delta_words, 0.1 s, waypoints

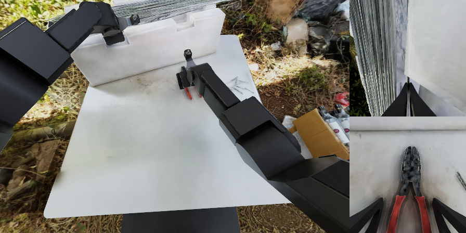R 60 531 496, -16 81 57, 95 -3 31, 74. L -244 371 588, -24 70 67, 32 71 -63, 3. Base. Camera 546, 0 87 50, 100 0 0

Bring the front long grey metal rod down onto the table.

R right 5 open 2 L up 4 near 2 tipnear 1 tipleft 1 close 3 B500500500
